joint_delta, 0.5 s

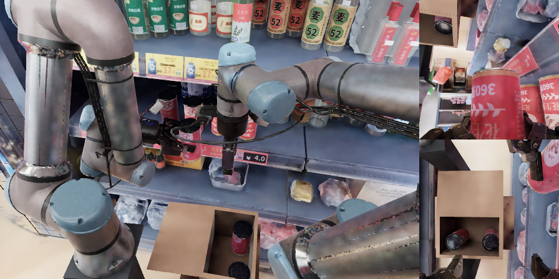R joints 121 -110 130 -108 -88 127, 197 -19 -188, -6 -1 -100, 99 -9 -6, 87. L joints 69 -61 156 -238 -145 32, 299 96 -211, 14 -93 -34, 99 15 0, 66. Camera -328 -6 373, 74 6 -67, 8 -100 0

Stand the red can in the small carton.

R503505445534493500499 L412516511439545455460
